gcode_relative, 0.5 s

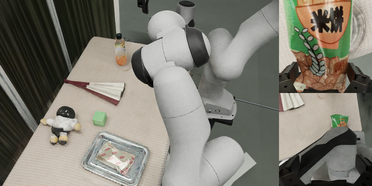R 307 -243 514, -4 -22 -98, -17 -96 22, 85. L 193 -399 122, 0 -1 -100, -23 -97 1, 74. Camera 93 534 987, 20 -59 -78, -95 -32 0

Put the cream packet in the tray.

T1 G91 G1 X1.1 Y0.1 Z0.1 A-0.1 B0.2 C0.0 S84.9
T2 G91 G1 X-2.6 Y-12.2 Z-46.3 A0.1 B0.0 C-0.1 S74.0
